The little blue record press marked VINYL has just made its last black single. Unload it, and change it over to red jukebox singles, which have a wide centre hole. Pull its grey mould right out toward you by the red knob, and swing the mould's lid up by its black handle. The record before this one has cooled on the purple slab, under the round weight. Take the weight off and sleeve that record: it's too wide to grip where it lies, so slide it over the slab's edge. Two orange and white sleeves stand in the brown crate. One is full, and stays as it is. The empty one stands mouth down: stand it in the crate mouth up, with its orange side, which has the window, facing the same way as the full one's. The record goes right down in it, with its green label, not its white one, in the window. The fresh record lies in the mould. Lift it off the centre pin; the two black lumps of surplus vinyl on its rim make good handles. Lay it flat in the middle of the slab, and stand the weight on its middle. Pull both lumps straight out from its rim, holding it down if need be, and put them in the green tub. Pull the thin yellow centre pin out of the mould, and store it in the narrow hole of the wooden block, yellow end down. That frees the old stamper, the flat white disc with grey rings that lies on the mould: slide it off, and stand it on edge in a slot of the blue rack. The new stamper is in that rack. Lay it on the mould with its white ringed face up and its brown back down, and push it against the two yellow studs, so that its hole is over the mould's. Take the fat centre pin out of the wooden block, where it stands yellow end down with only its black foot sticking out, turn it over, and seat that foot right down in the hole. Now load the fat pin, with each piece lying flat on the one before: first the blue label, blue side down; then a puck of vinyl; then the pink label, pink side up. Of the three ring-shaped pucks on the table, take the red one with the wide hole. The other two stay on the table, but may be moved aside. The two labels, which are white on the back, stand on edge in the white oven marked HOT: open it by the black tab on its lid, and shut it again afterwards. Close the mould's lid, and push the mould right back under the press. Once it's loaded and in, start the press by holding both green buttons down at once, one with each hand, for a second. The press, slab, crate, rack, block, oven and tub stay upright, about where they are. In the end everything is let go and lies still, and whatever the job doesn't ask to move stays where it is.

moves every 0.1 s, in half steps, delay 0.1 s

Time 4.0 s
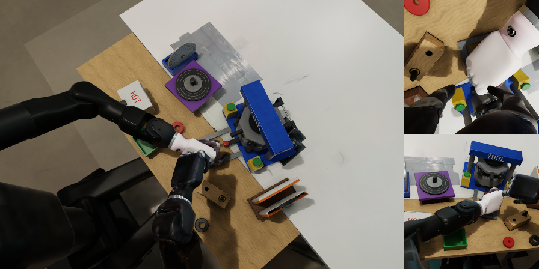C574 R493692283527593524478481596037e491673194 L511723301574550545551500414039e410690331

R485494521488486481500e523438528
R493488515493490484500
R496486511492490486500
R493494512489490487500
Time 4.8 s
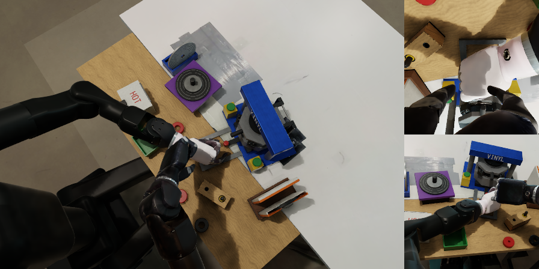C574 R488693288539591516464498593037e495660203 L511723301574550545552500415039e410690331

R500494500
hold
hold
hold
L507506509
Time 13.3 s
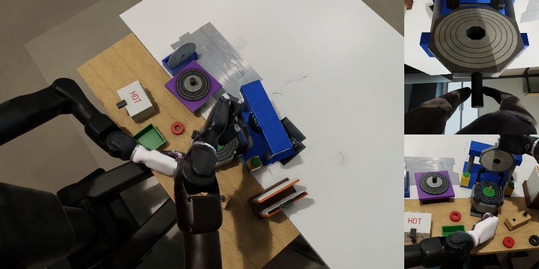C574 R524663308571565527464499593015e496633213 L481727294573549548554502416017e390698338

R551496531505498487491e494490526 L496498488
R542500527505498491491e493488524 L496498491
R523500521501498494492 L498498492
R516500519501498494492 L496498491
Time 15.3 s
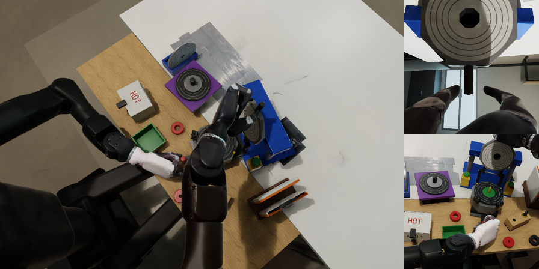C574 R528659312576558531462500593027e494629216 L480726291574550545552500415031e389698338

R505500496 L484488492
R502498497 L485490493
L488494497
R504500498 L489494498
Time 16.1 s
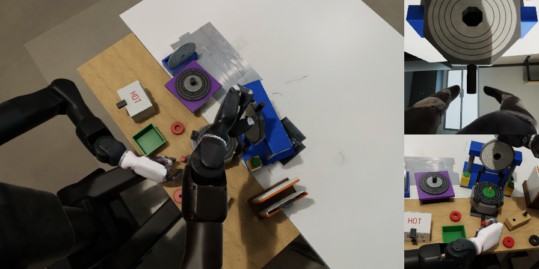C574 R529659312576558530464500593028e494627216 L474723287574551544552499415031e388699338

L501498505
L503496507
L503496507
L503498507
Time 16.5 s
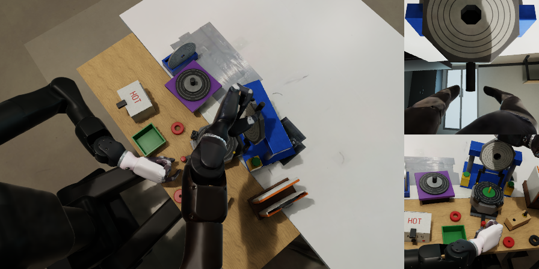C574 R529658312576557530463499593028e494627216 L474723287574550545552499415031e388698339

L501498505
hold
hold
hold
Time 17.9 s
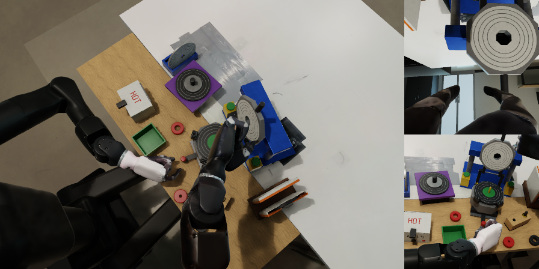C574 R526661291571561535458497591028e497627194 L474723288574550545553499415031e388698339

R547552437497500505500
R534538455
R531540456495502504496
R534544455495498504500
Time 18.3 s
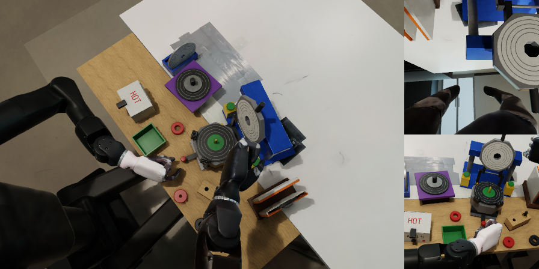C574 R531667283569563536457496590028e497630186 L474723288574550545553499415031e388698339

R543552444495500504500
R533540457496502502500
R530546465495502504500
R534554471495500504500
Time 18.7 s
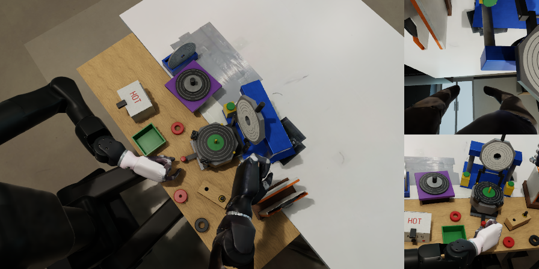C574 R537674276567565536455496589028e496633182 L474723288574550545553499415031e388698339

R541568466493500503500
R540574468492500505500
R532570475494498506500
R525560482495498504500
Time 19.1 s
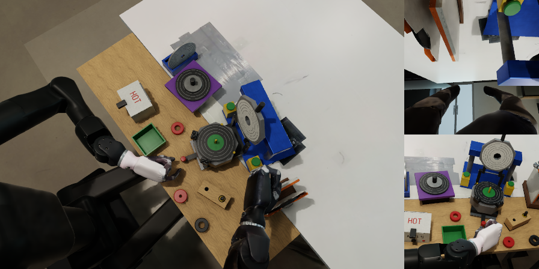C574 R546684271565567535455497589028e497637181 L474723288574550545553499415031e388698339

R518552485
R513544489
R506530494
R507524497496500502500
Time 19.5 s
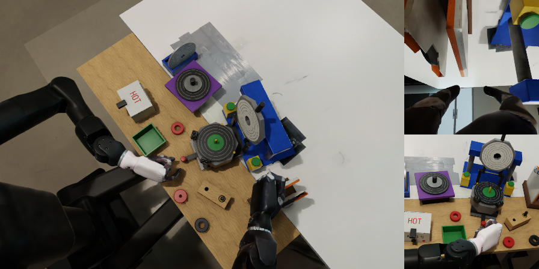C574 R549691268564569534455498589028e497641182 L474723288574550545553499415031e388698339

R507520497
R507520497
R504522498
R505522499497498501500
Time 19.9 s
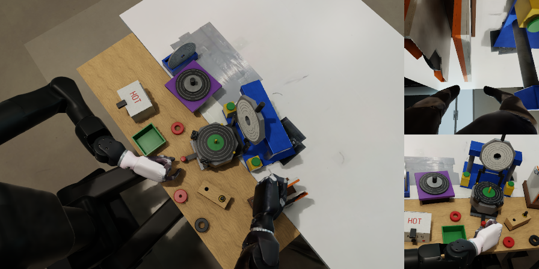C574 R550694268564569533455498589028e497643183 L474723288574550545553499415031e388698339

R507522497
R505520496
R501516498
R497512501
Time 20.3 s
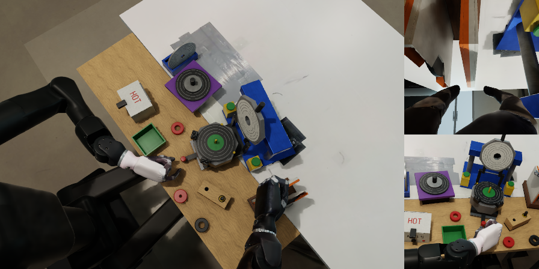C574 R552696267564569533455499589028e497644184 L474723288574550545553499415031e388698339

R497508501
R497508501
R497506501
R497506501
R497504501
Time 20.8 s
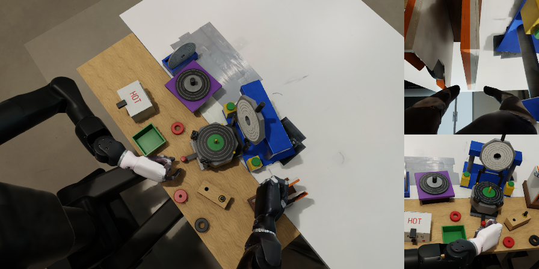C574 R552697267564569533454499589028e497644184 L474723288574550545553499415031e388698339

hold
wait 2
R506510501499500502500
R511518502
R516526508
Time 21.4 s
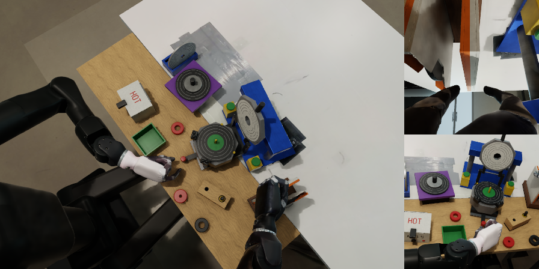C574 R553698267564570533454499589028e497646186 L474723288574550545553499415031e388698339

R521532512
R516526512
R505520510
R499510506
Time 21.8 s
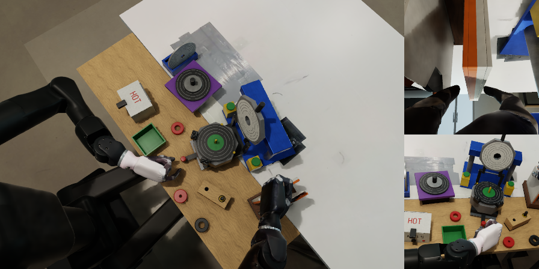C574 R556702269564570533455499589028e497649190 L474723288574550545553499415031e388698339

R499504502
R500502500500498500473
R500500500500498500473
R500500500500500500493
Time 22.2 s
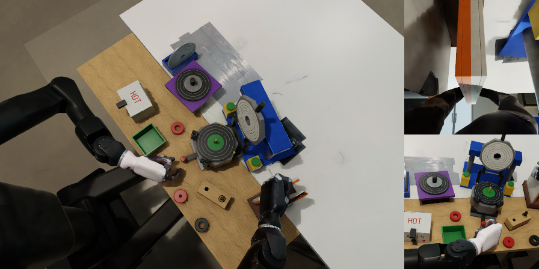C574 R556702269563570534454499589012e497649191 L474723288574550545553499415031e388698339

R500500500500500500493
R501500498500500500493
R501484498
R500466500
R501452498
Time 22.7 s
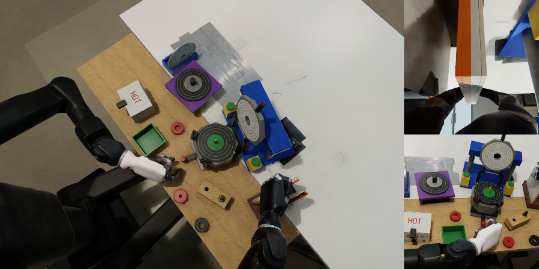C574 R555702269563571533453500589012e497648190 L474723288574550545553499415031e388698339

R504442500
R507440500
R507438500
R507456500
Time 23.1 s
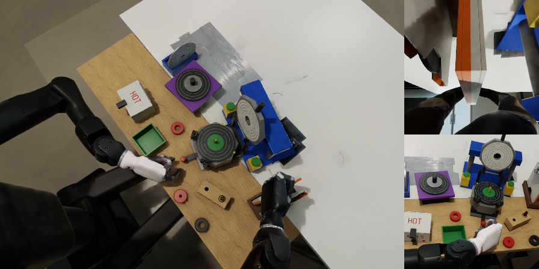C574 R555694269562571533453500588012e498643189 L474723288574550545553499415031e388698339

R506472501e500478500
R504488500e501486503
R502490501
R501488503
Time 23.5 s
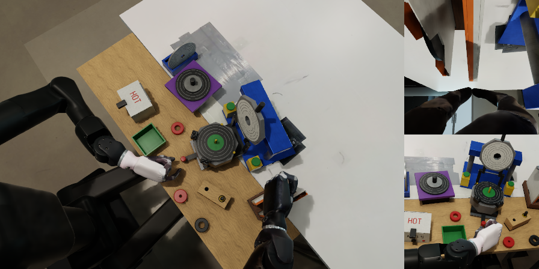C574 R556691269563571533454500589001e498640189 L474723288574550545553499415031e388698339

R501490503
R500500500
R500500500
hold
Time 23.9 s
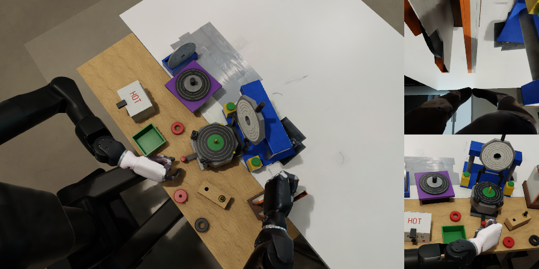C574 R556690269563570533454500589001e498640189 L474723288574550545553499415031e388698339

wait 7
R490512494497500505527
R480522490495498509527
R479526488493498508518
R482524487495500509505
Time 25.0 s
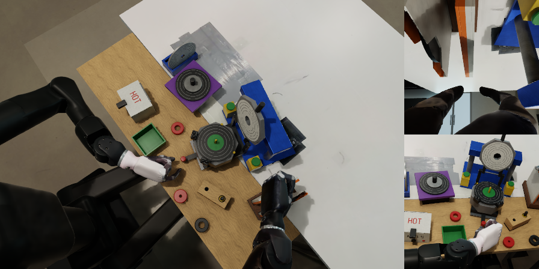C574 R553692268560573533453499588020e498640188 L474723288574550545553499415031e388698339

R488522488496500507500
R493520491
R495520492e501494505
R494520494496500502500e500492507
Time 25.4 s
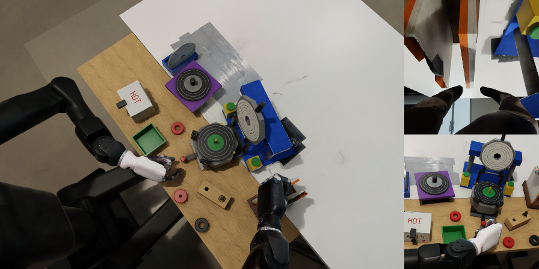C574 R551697266558575531453499589020e498640187 L474723288574550545553499415031e388698339

R495516497
R495506504
R495506504
R495504504
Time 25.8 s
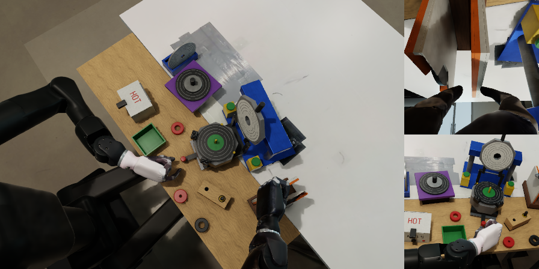C574 R551698265558576530453500589020e498640187 L474723288574550545553499415031e388698339

R498504503
R498504503
R498504503
R496502502
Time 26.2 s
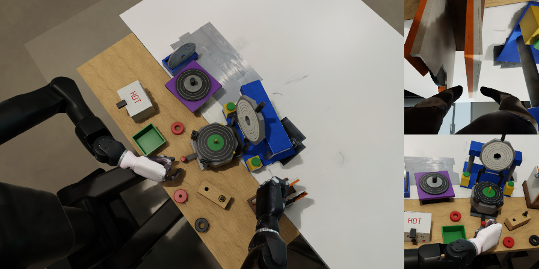C574 R551698266558576530453500588020e498640188 L474723288574550545553499415031e388698339

R496502502
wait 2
R512518507
R524536514502500501500
R520534514
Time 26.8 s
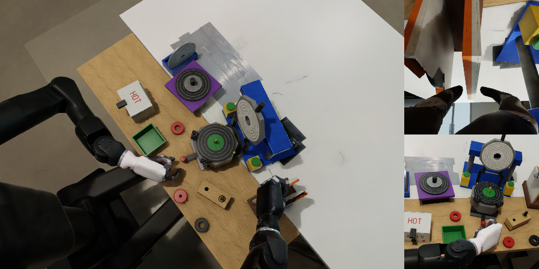C574 R553700267557576531453499588020e498642190 L474723288574550545553499415031e388698339

R505526510
R499512506
R501504503
R500502500500500500476
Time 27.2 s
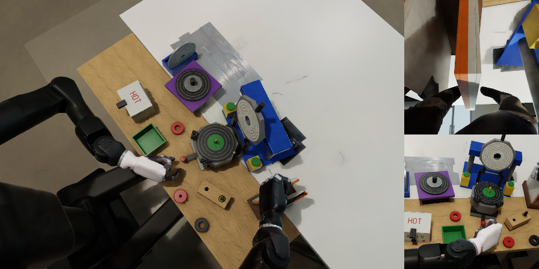C574 R554704268557576531453499588020e498645193 L474723288574550545553499415031e388698339

R501500498500500500476
R501502498500500500494
R501502498498500499494
R500502500497500501494
R500482500
R500464500
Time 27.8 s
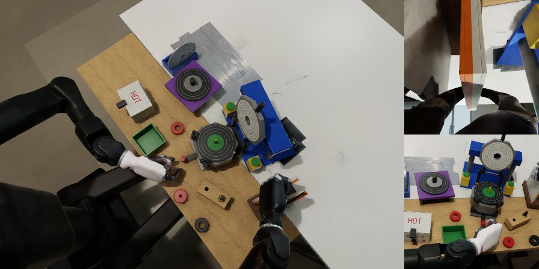C574 R554704268556577531453499588012e498644193 L474723288574550545553499415031e388698339

R502452501
R503444499
R505442499
R505442499
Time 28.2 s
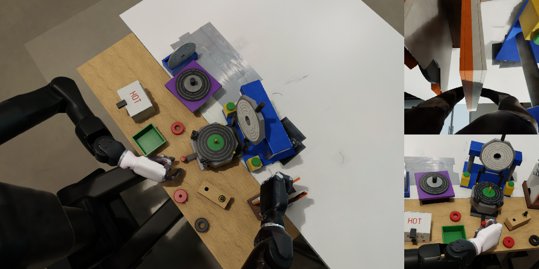C574 R553697268556577530452500588012e498640192 L474723288574550545553499415031e388698339

R507458500e498464499
R507474500e499474502
R504484500
R502486504
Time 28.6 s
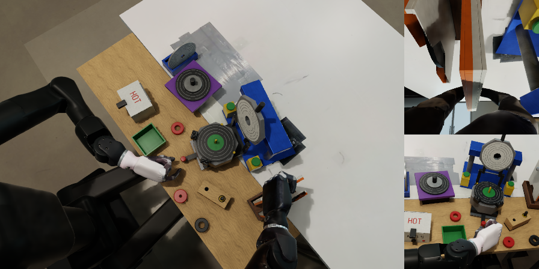C574 R554692268556577530453500588012e498636192 L474723288574550545553499415032e388698339

R501492503
R502494501
R503494499
R503496499
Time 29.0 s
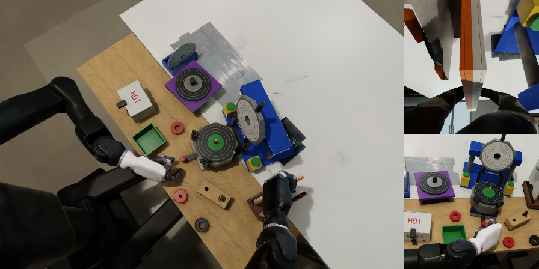C574 R554691268556577530453500588012e498635192 L474723288574550545553499415032e388698339

hold
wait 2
R479488492503502502493 L492472505508508502500
R457478486507502504493 L483444509515516502500
R449472476506502506493 L484422516520520498500
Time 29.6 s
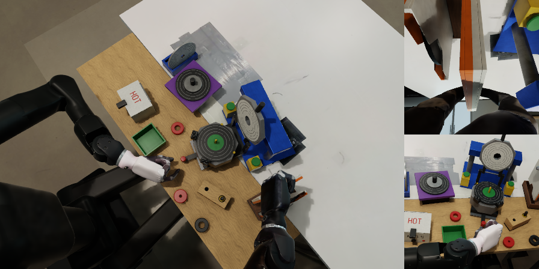C574 R549690268555577532453497588012e497633188 L472719288575550543548504412032e389693343

R447462475508504507493 L486420520518520497500
R442458479511504509493 L486422520518520497500e520398556
R438456484512504512493 L486424520519520495500e519388553
R464472486506502506493 L495448513514514497500
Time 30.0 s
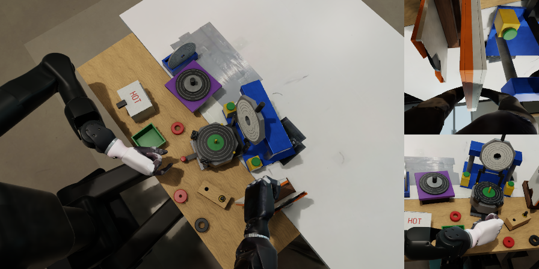C574 R537684265550579535456489589012e495629179 L469706291581544538536514408032e391679352

R464466502509506512493 L500444516516518493500
R450456517514510523493 L498434520519526492500
R448450541520508526493 L500420531523530488500e486382538
R462456552518510525493 L507416535523530486500e483378532
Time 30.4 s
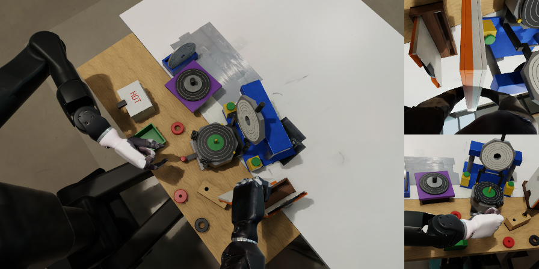C574 R529677268541582540464475590012e494626175 L468694294589537528520522405032e390663358

R482476538510508515493 L508444526516516489500
R483480548507504516493 L511446528516514489500
R485476561509508524493 L504442524518524490500
R488478551507504516493 L507454523515516490500e486436508
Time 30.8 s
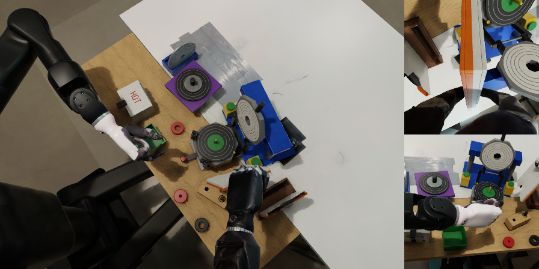C574 R526672275531585543476463590012e495626179 L468684296595529515505531405032e388648362

R486476550507504516493 L515462530515514486500e488448504
R488474556508508526493 L517466526518524485500
R484472565510508529493 L526480534518526481500
R478478568509506531493 L536494538517524475500
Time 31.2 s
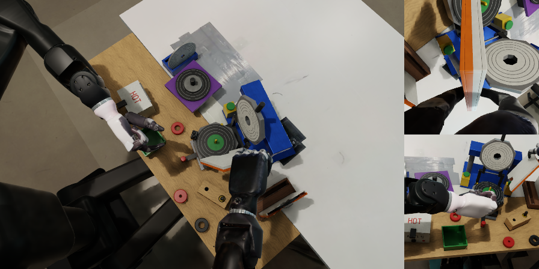C574 R525667285520586547489455588012e496626186 L471676301599516502495542409032e386641363

R468508565508506530493 L533514534515522479500
R461528565507506527493 L531524530513520482500
R466534549505502519493 L525522517509516489500
R464542537502500515493 L512516507505506496500
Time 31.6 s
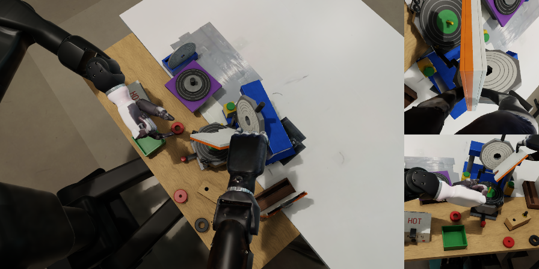C574 R520669295507586551501449586012e497629194 L477678307599503489489552415032e386643363

R469540528504502516493 L503506499
R471536525503502514493 L499502497
R471534522503500511493 L501502498
R474526520503500511493 L501502498
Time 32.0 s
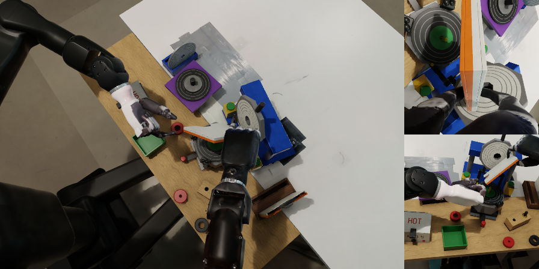C574 R516674299502585552509448585012e498633197 L477679308599502489489552415032e387644362

R483516513500498507493 L499502497
R485512510501498505493 L500502496
R485510510
R485512510501500505493
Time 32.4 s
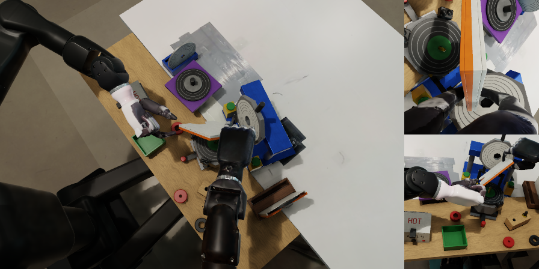C574 R514677301499585553511447584012e498635199 L477679307599502488489552416032e387644362

R482514510503500507493
R482514510503500507493
R483512509501500505493
R489508507
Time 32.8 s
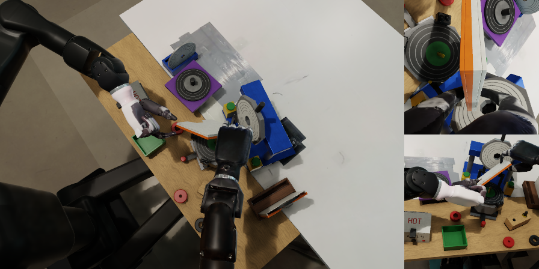C574 R512679302497584554514447584012e498637200 L477679307599502488489552416032e387644362

R491504507
R495502504
R495500504
R495500504
R496502502
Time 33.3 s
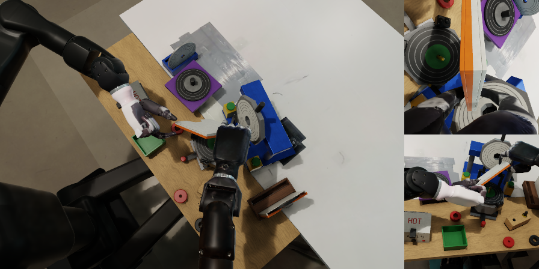C574 R512679303496584554514447584012e498638200 L477679307599502488489552416032e387644362

hold
hold
hold
hold
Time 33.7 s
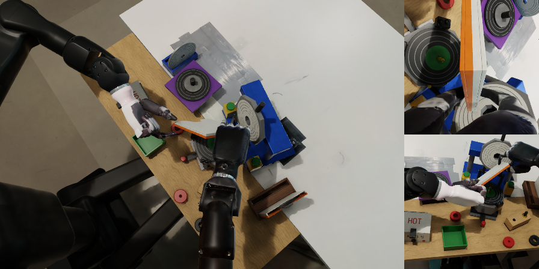C574 R511679303496584554514447584012e498638200 L477679307599502488489552416032e388645362

L507502500
L514504499498502499500
L519504500
L519506500
L520504498
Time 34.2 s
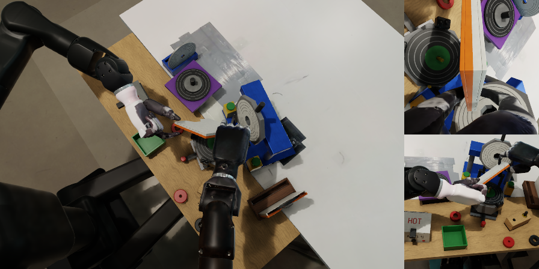C574 R511679303496584554514447583012e498638200 L481680307599502488489552415032e390646361

L518502497
L516500496
L516498496
L516498496e512514496
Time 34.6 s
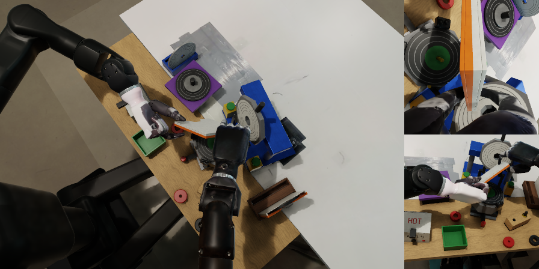C574 R511679303496584554514447583012e498638200 L484681307599502488489552415032e392647360

L514496497e509514496
L511500497
L504504500
L502504501
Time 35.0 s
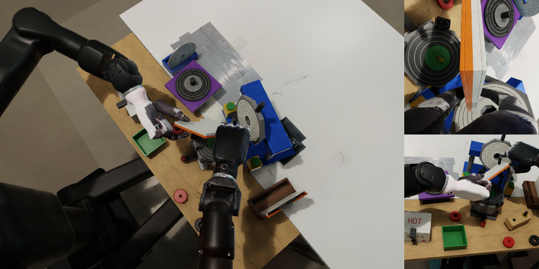C574 R511679303496584554514447583012e498638200 L486680306599501487489551415032e394648359

L499504502502502501466
L499504502502502501466
L500502500502500501491
L500500500500500500494
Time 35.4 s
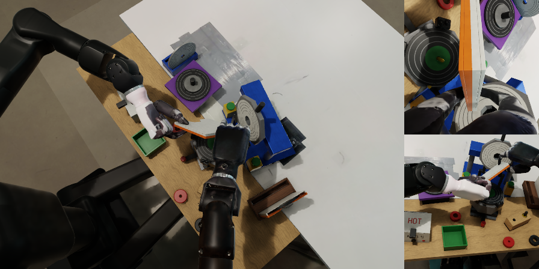C574 R511679303496584554514447584012e498638200 L486680306599501487488552415012e394648359

L500500500500500500494
L500502500500500500494
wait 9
R500500500500500500527
R500500500500500500527
R500498500500500500517
R501502498500500500505
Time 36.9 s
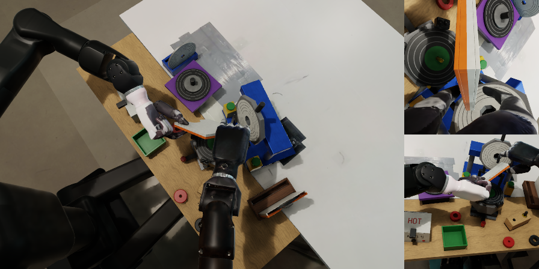C574 R511679303496584555514446583027e498638200 L486681306599501487488552415012e394649359

hold
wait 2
R500478484
R501454471
R498448464504498493500 L493476503486494503494
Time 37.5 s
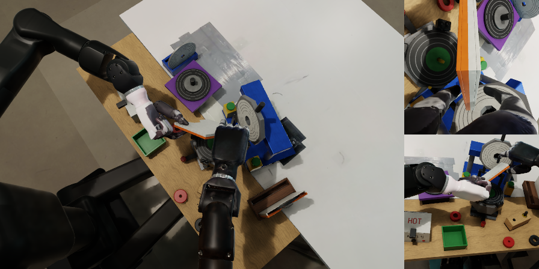C574 R510677301495584554514447584027e498636198 L486681306599501487488552415012e394648360

R494454466508496486500 L488454504474488508494
R481480470512494477500 L487440506468484507494
R472498474516492470500 L490438513468480507494
R463516473517490471500 L494440522469478509494
